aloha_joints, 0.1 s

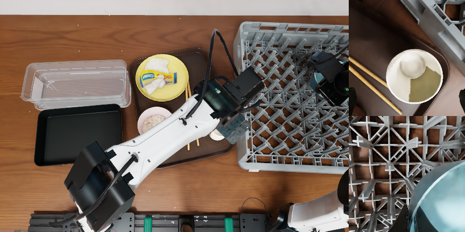R joints -21 103 88 -61 -9 -65, 368 -374 162, 28 5 -96, 68 -72 17, 5. L joints -52 112 96 -57 -1 -5, 287 -95 148, 23 -23 -95, -72 -70 0, 93. Camera 62 37 789, 34 0 -94, 1 -100 0
[-0.904, 1.947, 1.679, -0.991, -0.018, -0.092, 1.00, -0.370, 1.793, 1.543, -1.071, -0.150, -1.127, 0.06]

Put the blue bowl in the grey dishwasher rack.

[-0.914, 1.961, 1.704, -1.000, -0.011, -0.076, 1.00, -0.376, 1.797, 1.545, -1.064, -0.157, -1.135, 0.00]
